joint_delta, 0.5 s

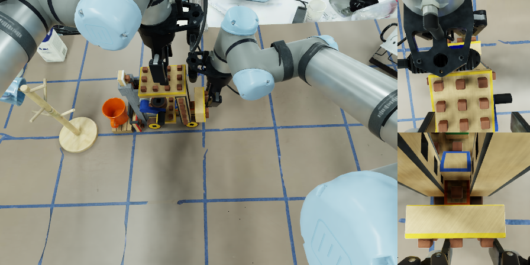R joints 103 -59 87 -122 -77 -77, 619 -25 103, 0 25 -97, 100 1 0, 46. L joints -105 -111 -72 -86 91 79, 590 80 290, 1 1 -100, -100 7 -1, 85. Camera 177 -20 802, 42 4 -91, -2 -100 -5

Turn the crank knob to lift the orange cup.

R500500500500500500460 L534579365611455798501
